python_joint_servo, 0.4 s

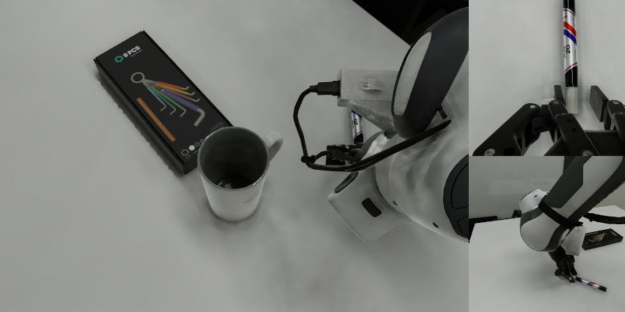R joints 24 50 2 -94 -12 114 -12, 492 189 19, -38 -37 -85, -70 71 1, 35. Camera 824 280 576, -30 -34 -89, -75 67 0
arm.servo_j([0.418, 0.880, 0.028, -1.637, -0.208, 1.986, -0.209])
arm.gripper.move(0.035)

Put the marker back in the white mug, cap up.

arm.servo_j([0.422, 0.897, 0.026, -1.621, -0.217, 1.989, -0.212])
arm.gripper.move(0.000)
